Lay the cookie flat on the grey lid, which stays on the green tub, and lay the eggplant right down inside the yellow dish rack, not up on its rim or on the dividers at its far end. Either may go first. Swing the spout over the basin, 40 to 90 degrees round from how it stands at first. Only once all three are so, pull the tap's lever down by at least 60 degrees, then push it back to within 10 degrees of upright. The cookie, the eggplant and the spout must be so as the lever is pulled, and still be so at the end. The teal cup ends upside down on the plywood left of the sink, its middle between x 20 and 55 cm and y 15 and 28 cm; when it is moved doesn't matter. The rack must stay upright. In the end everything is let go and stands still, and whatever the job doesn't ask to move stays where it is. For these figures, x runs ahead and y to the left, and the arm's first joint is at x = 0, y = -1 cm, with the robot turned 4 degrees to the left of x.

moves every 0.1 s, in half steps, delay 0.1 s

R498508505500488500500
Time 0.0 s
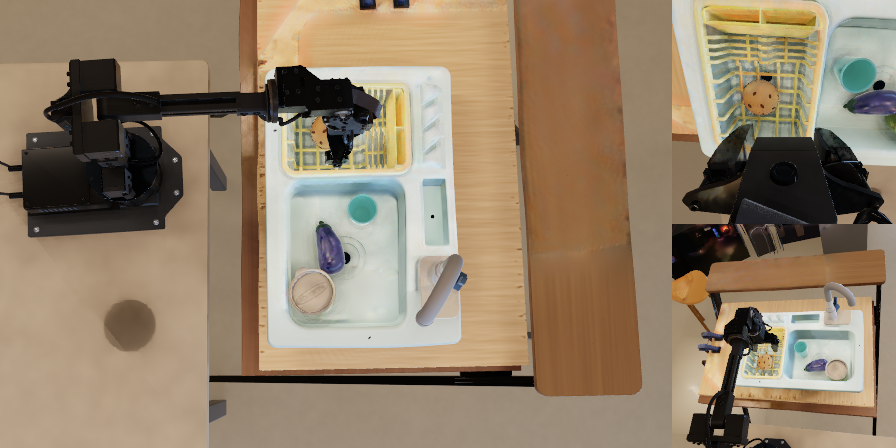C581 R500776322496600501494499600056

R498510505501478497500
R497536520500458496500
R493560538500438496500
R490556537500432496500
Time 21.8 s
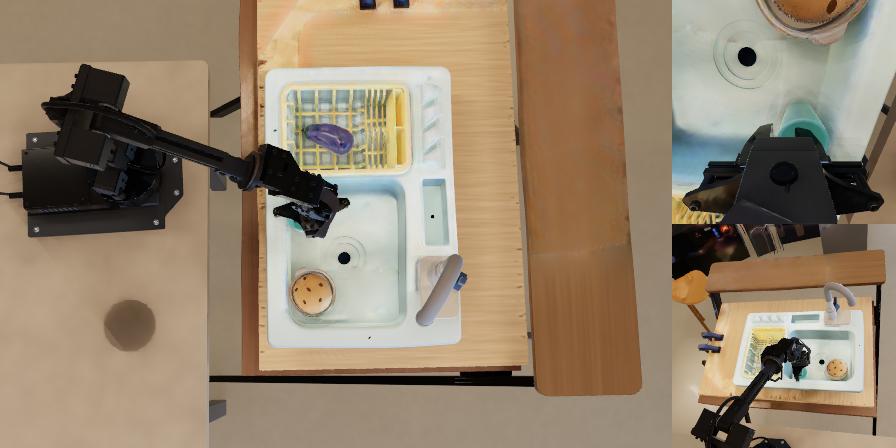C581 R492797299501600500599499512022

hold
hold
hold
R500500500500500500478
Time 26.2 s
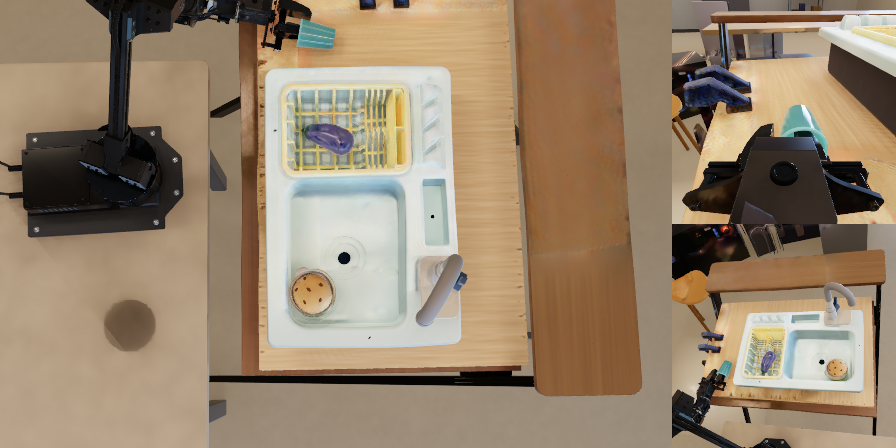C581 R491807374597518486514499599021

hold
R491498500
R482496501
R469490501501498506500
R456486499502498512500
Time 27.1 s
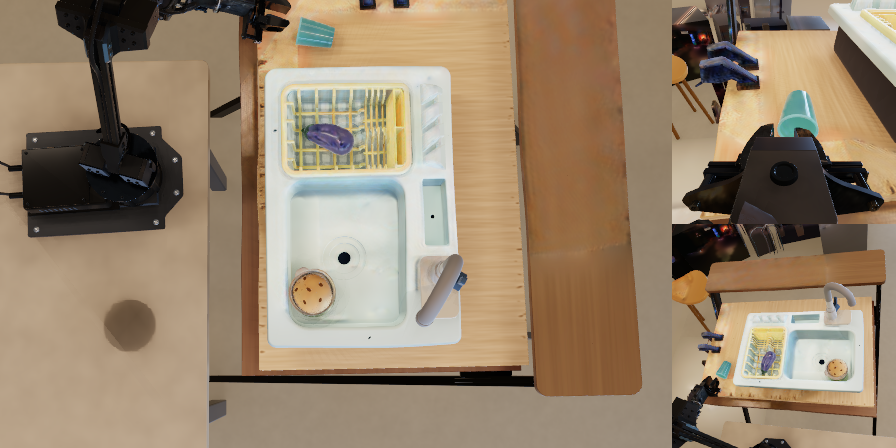C581 R483803376590543492508503600021

R521476475512504548500
R522480481513504541500
R518486488508502527500
R514488492509504516500
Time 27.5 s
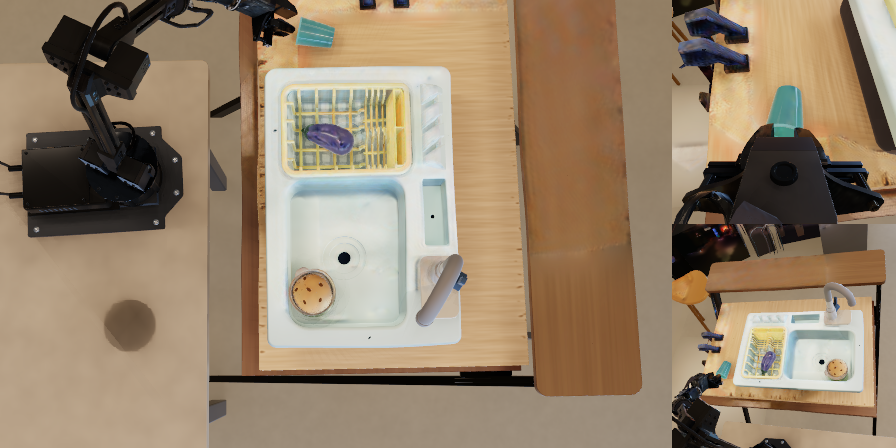C581 R485800371570571493506503600021

R505494497507502510500
R503496501506502503500
R500498504
hold
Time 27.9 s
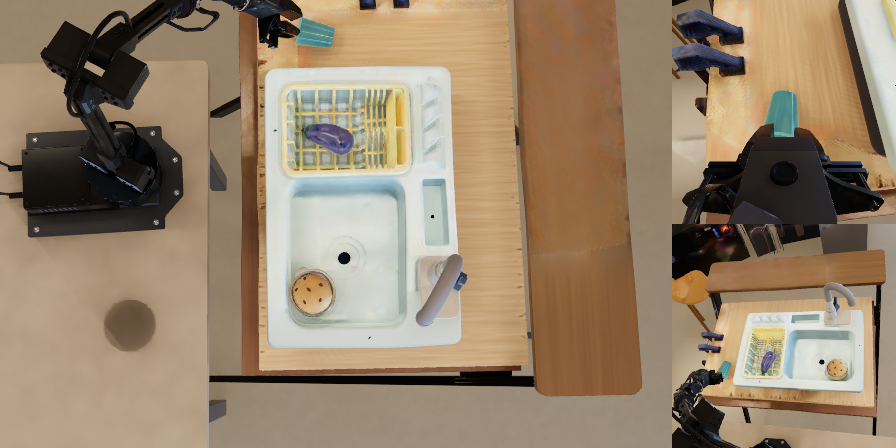C581 R487799370567574493507502600021

hold
R504502503506502511535
R505504502506502520535
R512506498507504537520
R517508498509506550500
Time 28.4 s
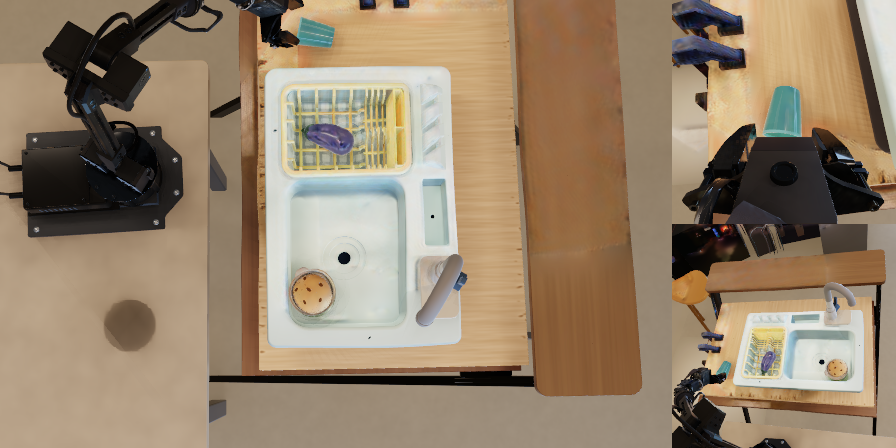C581 R486800371557582495507501600054

R527508495511508553500
R525512491507508555500
R523516488505510556500
R521518489504510559500
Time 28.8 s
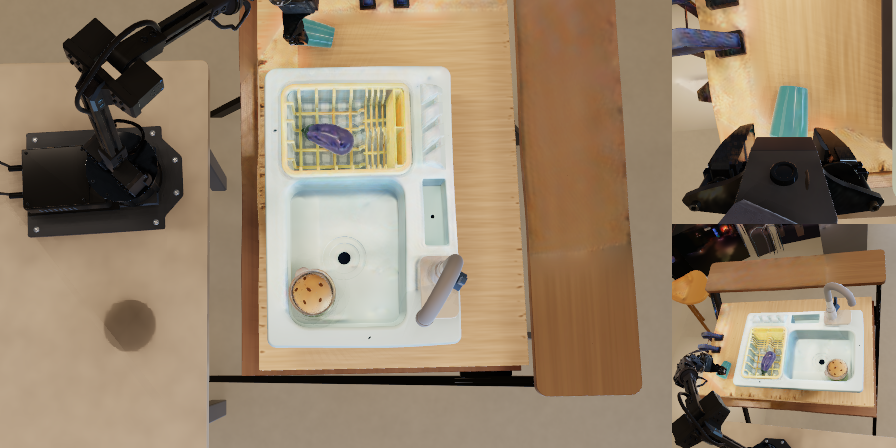C581 R490800372522597502509496600055

R519520490504510559500
R519522492504508559500
R514524492504506559500
R512524493504506559500
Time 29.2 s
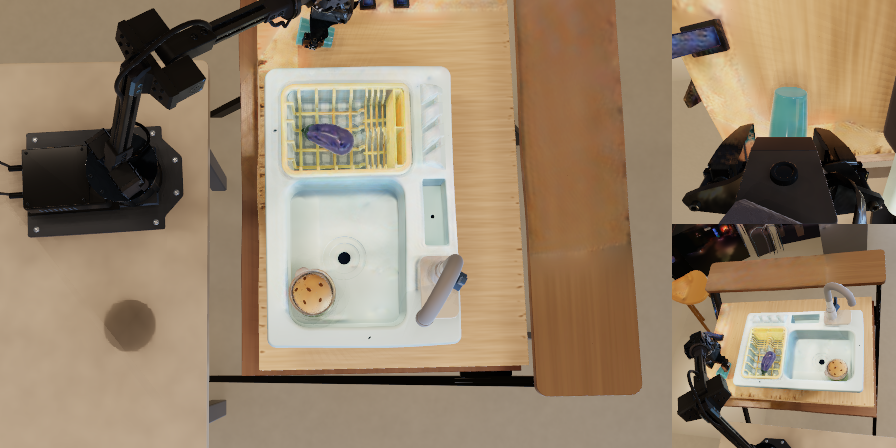C581 R493803371481598506514497599055

R512526493505506561500
R512526493507504560500
R510526493505504552500
R506524494503504544500
